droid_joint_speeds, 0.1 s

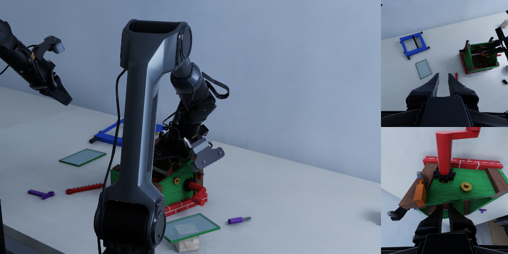R joints 24 110 -63 50 33 78, 359 -60 91, 23 54 -81, -97 16 -17, 13. L joints -12 66 -40 -17 28 22, 292 210 209, 62 -25 -74, -36 -93 1, 23. Camera -577 -894 577, 73 61 -31, 64 -77 0

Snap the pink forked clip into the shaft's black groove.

[0.00, 0.00, 0.01, 0.01, 0.00, -0.01, 1.00, 0.00, 0.00, 0.00, 0.00, 0.00, 0.00, 0.77]
